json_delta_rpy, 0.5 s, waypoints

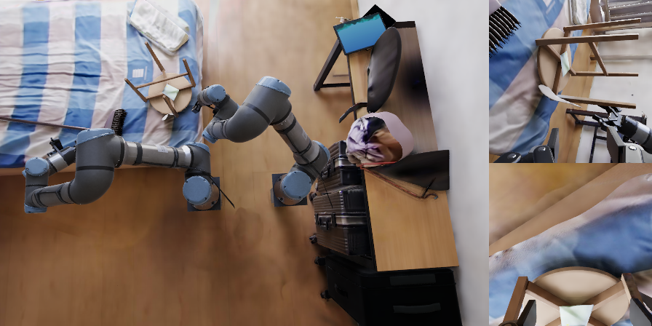R 498 231 497, 25 40 -88, -85 52 0, 87. L 279 701 619, 59 -71 -40, 25 -30 92, 48. Camera -112 16 2006, 17 -1 -99, -5 -100 0

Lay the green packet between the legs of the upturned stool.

{"right": {"position": {"x": -1.3, "y": -2.0, "z": 1.3}, "rotation": {"roll": 0.1, "pitch": 0.0, "yaw": 0.0}}, "left": {"position": {"x": 0.0, "y": 0.0, "z": -0.1}}}
